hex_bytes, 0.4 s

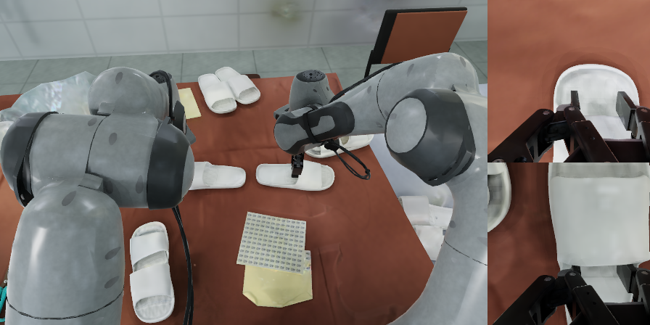R 158 823 692, 0 100 -1, -10 -1 -99, 42. L -200 823 684, 0 100 0, 5 0 100, 42. Camera 860, 0 75 66, 100 0 0

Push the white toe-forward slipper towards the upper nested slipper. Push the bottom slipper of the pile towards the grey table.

AF480C7FD80A7F065884F50B7D48028118087AE849
